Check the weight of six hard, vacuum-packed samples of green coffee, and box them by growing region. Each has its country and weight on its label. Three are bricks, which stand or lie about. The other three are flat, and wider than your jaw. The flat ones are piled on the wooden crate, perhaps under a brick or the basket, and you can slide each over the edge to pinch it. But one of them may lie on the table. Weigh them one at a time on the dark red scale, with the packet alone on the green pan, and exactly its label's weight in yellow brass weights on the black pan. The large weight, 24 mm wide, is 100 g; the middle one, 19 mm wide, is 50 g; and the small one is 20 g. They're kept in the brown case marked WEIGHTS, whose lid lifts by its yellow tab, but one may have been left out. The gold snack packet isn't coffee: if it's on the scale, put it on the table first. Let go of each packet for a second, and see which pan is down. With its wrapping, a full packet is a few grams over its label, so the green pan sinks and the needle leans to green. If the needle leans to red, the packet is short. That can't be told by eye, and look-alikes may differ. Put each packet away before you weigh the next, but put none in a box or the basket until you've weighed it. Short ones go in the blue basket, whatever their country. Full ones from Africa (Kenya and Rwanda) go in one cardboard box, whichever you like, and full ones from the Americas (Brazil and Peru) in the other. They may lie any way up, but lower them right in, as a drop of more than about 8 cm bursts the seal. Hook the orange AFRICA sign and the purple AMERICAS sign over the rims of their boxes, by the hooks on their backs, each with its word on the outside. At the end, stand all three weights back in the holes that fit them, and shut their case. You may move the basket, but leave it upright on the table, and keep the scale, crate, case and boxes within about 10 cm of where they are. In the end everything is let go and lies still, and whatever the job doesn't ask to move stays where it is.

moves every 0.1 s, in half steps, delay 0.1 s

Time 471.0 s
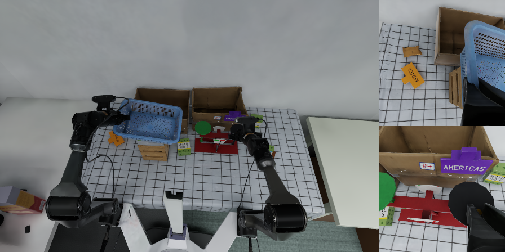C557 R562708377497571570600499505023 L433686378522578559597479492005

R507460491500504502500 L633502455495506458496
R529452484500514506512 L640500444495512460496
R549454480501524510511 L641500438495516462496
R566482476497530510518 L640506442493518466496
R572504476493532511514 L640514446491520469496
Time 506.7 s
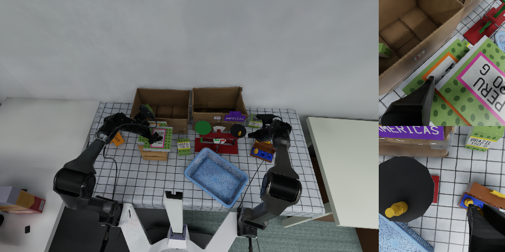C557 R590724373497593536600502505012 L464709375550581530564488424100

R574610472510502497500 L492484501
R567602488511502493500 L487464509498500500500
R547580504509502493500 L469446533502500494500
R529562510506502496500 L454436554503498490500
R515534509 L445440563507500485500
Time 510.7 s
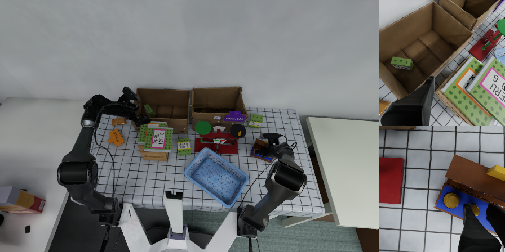C557 R601745369503590543600497499025 L451693389559573534563486423100

R471464484527534484506
R476478496535532487506
R471494508544528496500
R465502517550524504500
R478514528541516507500
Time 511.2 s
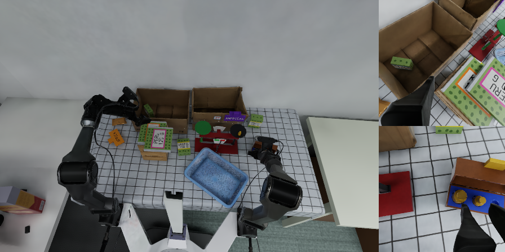C557 R594744366520579558597493475031 L451693389559573534563486423100

R487522539531508508500
R499528542516500505500
R505532538508500501500
R504518526
R504502520
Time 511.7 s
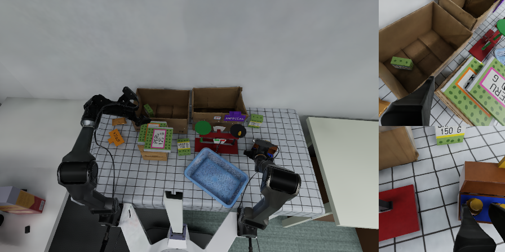C557 R593750371520573566596500470031 L451693389559573534563486423100

R503492516
R503492514
R503492512
R503492512
R501494508
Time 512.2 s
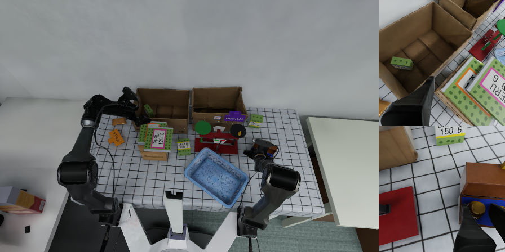C557 R593750372520572567596500471031 L451693389559573534563486423100

R500496506
hold
hold
hold
hold
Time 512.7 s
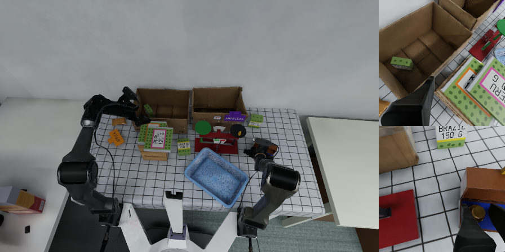C557 R593749373520571567596500471031 L451693389559573534563486423100

R500502498498500500478
R500502498498500500478
R500502498500500500490
R500502498500500500495
R500500498500500500495
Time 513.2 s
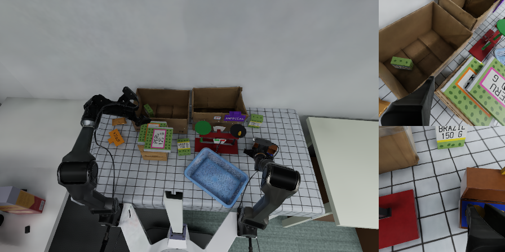C557 R593749373520571567596500471015 L451693389559573534563486423100

R500500498500500500495
R500478500500500500504
R500456502
R490422499497484488500
R480394498494470476500
R466372507494452456500
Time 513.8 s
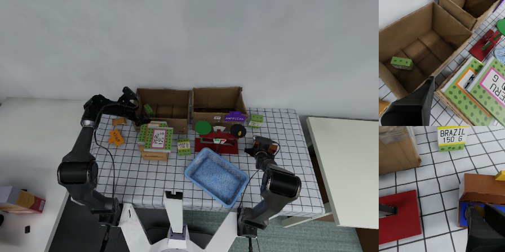C557 R592741373519572566597495477015 L451693389559573534563486423100

R457360518497440444500
R454348532504444446500
R451340540510454455500
R441348545516470479500
R434358548518482497500
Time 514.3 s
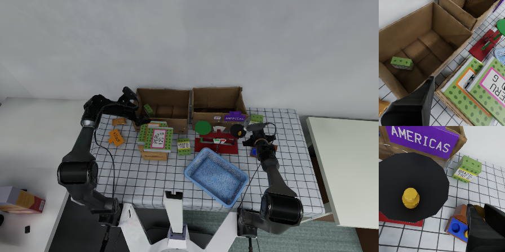C557 R582713380515565574593466511015 L451693389559573534563486423100

R419396539511492517500
R410426531507498534500
R403468512494506549500
R400496500482510556500
R423518492480510546500
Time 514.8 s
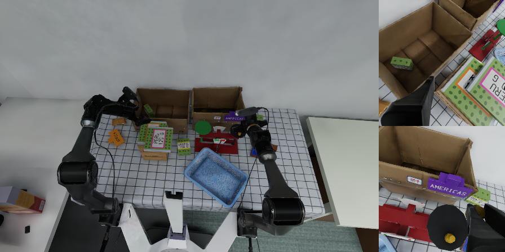C557 R564700386500566575598485513015 L451693389559573534563486423100

R447526490485508533500
R473528494493506517500
R490530499499504508500
R496520500
R498506502
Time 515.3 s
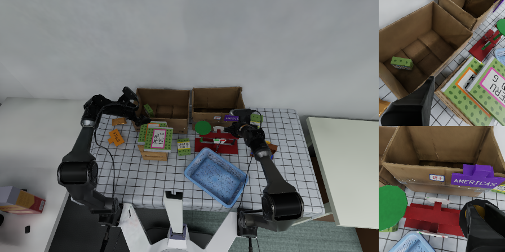C557 R557707384494572569600500510015 L451693389559573534563486423100

R498496504
R500494504
R500494504
R500494502
R500494502
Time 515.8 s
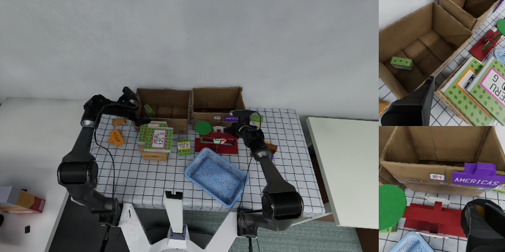C557 R557707385493571570600500509015 L451693389559573534563486423100

R500496500
R502496500
R502496500
R502496500
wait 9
R498500500500500500517
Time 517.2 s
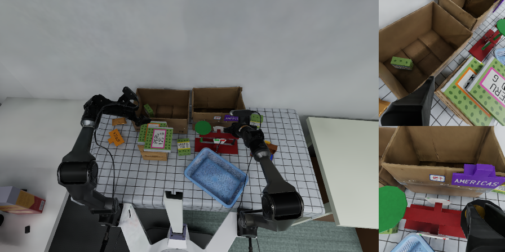C557 R557707385493571570600500509015 L451693389559573534563486423100

R498500500500500500517
R500500500498500500511
hold
hold
R500506498
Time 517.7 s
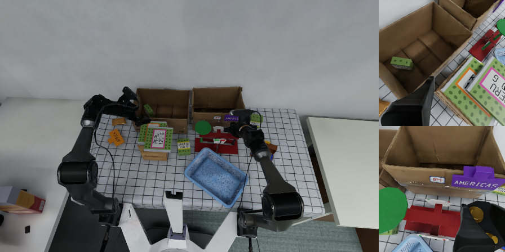C557 R557706385493570571600500509032 L451693389559573534563486423100

R500506498
R494482495500500500500
R489458491504498502500
R461444489517498509500
R435438487530496518500
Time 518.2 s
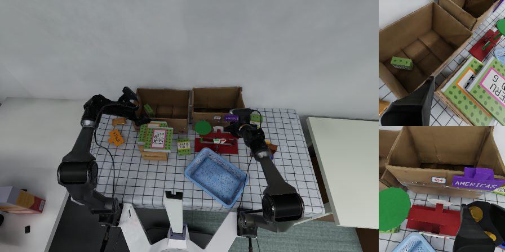C557 R555701384492569572599500511032 L451693389559573534563486423100

R402458484535494533500
R386482481536492543500
R363504473529486562506
R349514466522478576506
R363506463515476579505
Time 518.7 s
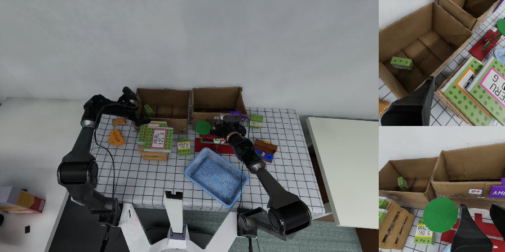C557 R530698379469546583594528520037 L451693389559573534563486423100

R397500466505476564500
R392502457497468566500
R387518441484464572500
R380530430469460581500
R392538429454460580500
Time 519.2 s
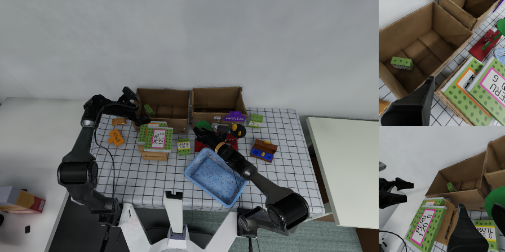C557 R508699370436523573563570533039 L451693389559573534563486423100

R402544432444460577500
R413544439439460569500
R419542446437460565500
R438532457446466551500
R455524466455474540500
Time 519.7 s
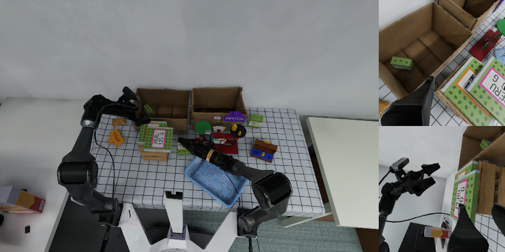C557 R490707360413511548516598508039 L451693389559573534563486423100

R474510480474484522500
R487502489487492513500
R494498495497496506500
R496498496
R498500496
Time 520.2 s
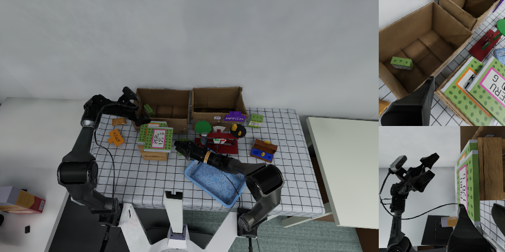C557 R487708358409507541507600498039 L451693389559573534563486423100

R498502496
hold
hold
hold
hold
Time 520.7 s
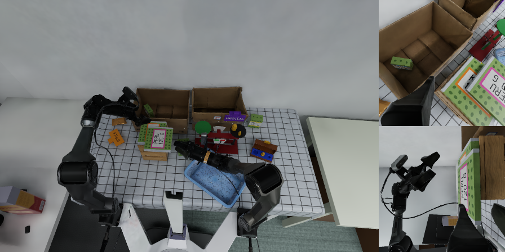C557 R487708357409506541506600498039 L451693389559573534563486423100

hold
R475504510
R450506522
R442504531
R448504532
R470502525
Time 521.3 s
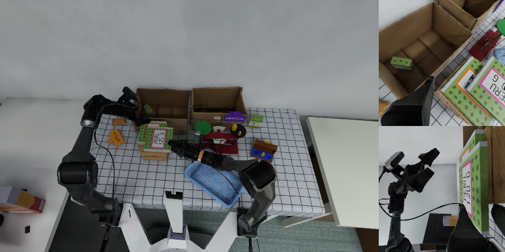C557 R478709360408506539505600497039 L451693389559573534563486423100

R487502515
R499502510500504496461
R501502510500504498461
R503500510500504498476
R501498508502502498491
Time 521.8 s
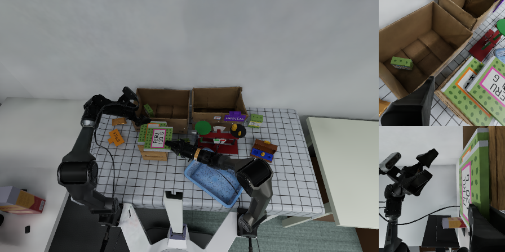C557 R476709361408506539505600497010 L451693389559573534563486423100

R502502506500502498491
R502502506500502498491
R510478505500504498491
R516454503502508500491
R547446506504522500491
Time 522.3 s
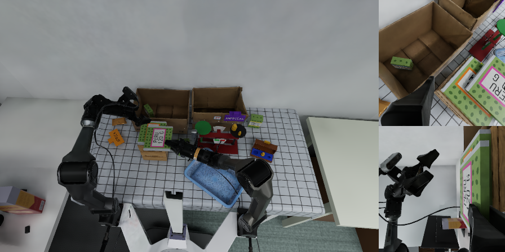C557 R477708362409509541508600497010 L451693389559573534563486423100

R571442508508532503491
R608454517513546507491
R633466529515556509491
R654472538509564511491
R664466539503568516491
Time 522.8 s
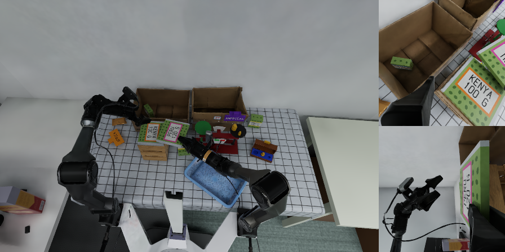C557 R498705366427509568508600496010 L451693389559573534563486423100

R649468534503562512491
R635476529504556504491
R594500518504538500491
R563516511502524500491
R532522503504512502491
